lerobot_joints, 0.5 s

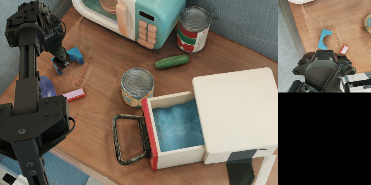R joints 42 25 -1 -3 62 52, 287 257 76, 6 1 -100, -19 -98 -2, 49. Camera 4 -131 853, 36 23 -90, 54 -84 0
{"j1.pos": 42.4, "j2.pos": 24.6, "j3.pos": -1.5, "j4.pos": -2.6, "j5.pos": 62.0, "j6.pos": 52.2, "grip.pos": 100}

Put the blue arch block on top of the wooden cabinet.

{"j1.pos": 39.1, "j2.pos": 30.6, "j3.pos": -9.8, "j4.pos": -1.0, "j5.pos": 66.1, "j6.pos": 58.1, "grip.pos": 100}
